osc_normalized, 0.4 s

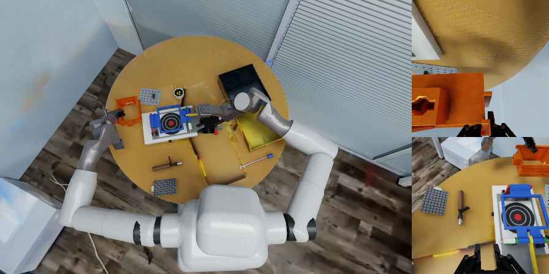R 401 70 243, -12 70 -71, 99 16 -1, 18. L 545 473 132, 67 9 -74, -17 99 -3, 8. Camera 38 52 1227, 31 -1 -95, -2 -100 0

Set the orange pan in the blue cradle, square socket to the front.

[0.000, 0.000, 0.000, 0.000, 0.000, 0.000, 0.50, -0.032, -0.329, 0.139, -0.021, 0.028, 0.002, 1.00]
